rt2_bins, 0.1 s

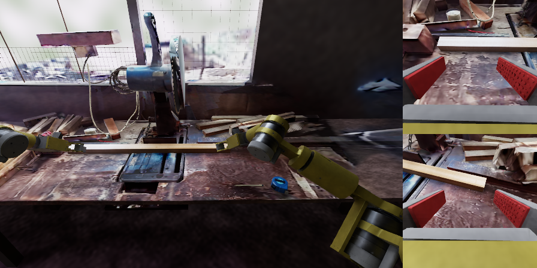R 727 -114 93, 70 22 -68, 30 -95 0, 82. L 706 537 92, 73 1 -68, 1 -100 0, 83. Base. Camera 53 1 568, 85 0 -52, 0 -100 0

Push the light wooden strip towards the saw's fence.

0 128 128 128 128 128 128 0 128 128 128 128 128 128 0 128 128 128
